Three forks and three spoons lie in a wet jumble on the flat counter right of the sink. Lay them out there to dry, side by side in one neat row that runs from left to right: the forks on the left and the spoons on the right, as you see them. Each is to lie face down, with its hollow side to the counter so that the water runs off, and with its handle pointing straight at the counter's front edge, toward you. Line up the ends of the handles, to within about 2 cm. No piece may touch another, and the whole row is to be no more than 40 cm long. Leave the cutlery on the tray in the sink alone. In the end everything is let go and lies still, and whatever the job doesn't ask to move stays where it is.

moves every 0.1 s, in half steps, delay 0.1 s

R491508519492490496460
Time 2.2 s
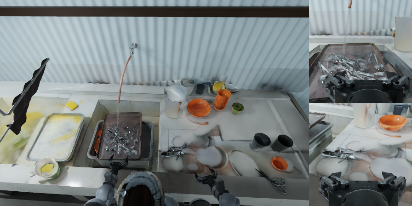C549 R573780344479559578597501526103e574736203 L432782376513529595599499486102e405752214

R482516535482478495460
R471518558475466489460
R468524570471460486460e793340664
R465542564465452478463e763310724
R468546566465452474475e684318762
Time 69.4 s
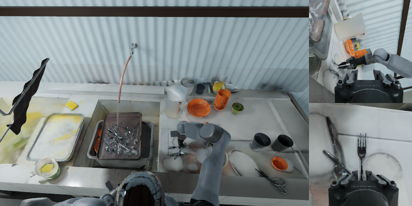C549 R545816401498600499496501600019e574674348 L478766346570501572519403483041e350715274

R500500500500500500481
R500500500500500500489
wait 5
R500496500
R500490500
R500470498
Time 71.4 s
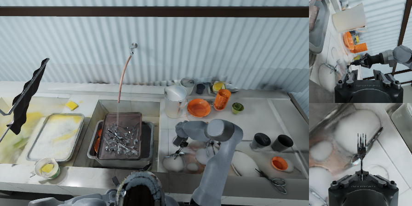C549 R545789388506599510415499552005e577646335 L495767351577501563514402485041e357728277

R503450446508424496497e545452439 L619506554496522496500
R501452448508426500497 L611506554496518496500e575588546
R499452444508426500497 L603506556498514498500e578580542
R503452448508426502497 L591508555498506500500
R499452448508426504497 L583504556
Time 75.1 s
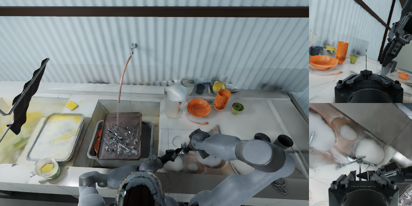C549 R547761368487597521413499450028e590623299 L546768378586500551551494414002e394750315

L502500496579502546499
L500502496577500548499e499482520
L500500496577500546499e499482518
Re478488507 L500498496576502544499
R500502502e476488507 L500500498577502546499
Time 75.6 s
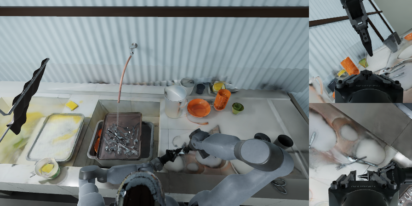C549 R547761368486597522413499450028e589622300 L546768378586500551535571440002e394744323

R500512504 L500500500577502548499
R496520504 L504500494577502546499
R494530504 L504498494566502538499e509476526
R494534506 L504504492556502535499e507484518
R494532506 L502504498529500518499
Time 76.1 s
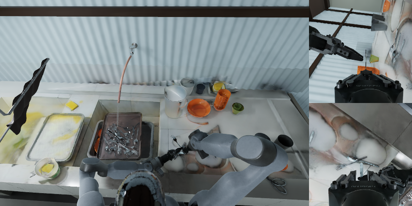C549 R547766369487597522413499451028e587623304 L546768378586501551500600499002e395736331

R494528506 L504500498506502504499
R496516504 L502502496
R498506500
hold
hold
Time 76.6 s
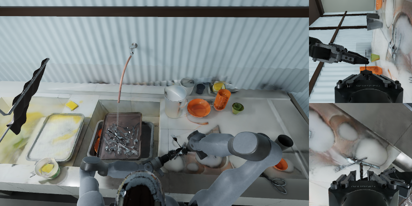C549 R546769370487597522413499451028e586625308 L546768378586501550498600501002e396735332

R498500500500498498473
R498500500500498498473
R500502500500500500483
R500502500500500500493
R500502500500500500493
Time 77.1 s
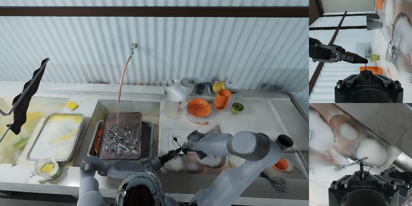C549 R546769370487597522413500450008e585624308 L546768378586501550498600501002e395735331

R500500500500500500493
hold
L492500494500500500540
L483500489500500500540
R502500500 L457500476500498500532
R502500502 L436502463498498500513
R521506509498504500493 L417504452494496498500e423500438
